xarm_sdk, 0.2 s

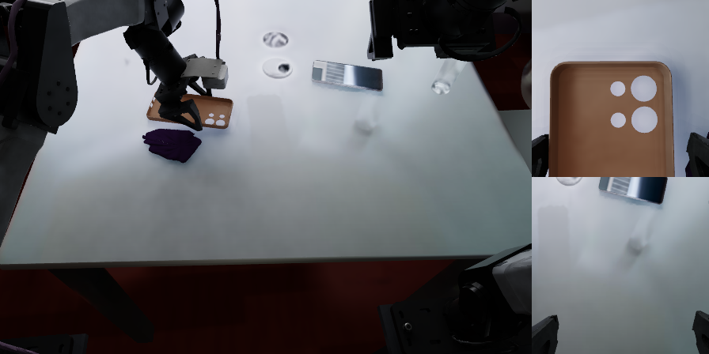R 299 -239 263, 47 -1 -88, -1 -100 1, 88. L 449 48 17, -14 -47 -87, -97 22 4, 88. Camera -88 3 566, 55 -10 -83, -10 -99 5
right.set_servo_cartesian([299.0, -239.4, 263.1, 179.6, -28.2, -0.2])
right.set_gripper_position(838)
left.set_servo_cartesian([449.4, 47.6, 17.0, 177.3, -29.0, -101.4])
left.set_gripper_position(839)

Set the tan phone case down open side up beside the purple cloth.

right.set_servo_cartesian([299.0, -239.5, 263.2, 179.5, -28.2, -0.2])
right.set_gripper_position(850)
left.set_servo_cartesian([450.7, 50.8, 65.8, 179.3, -28.9, -102.5])
left.set_gripper_position(850)
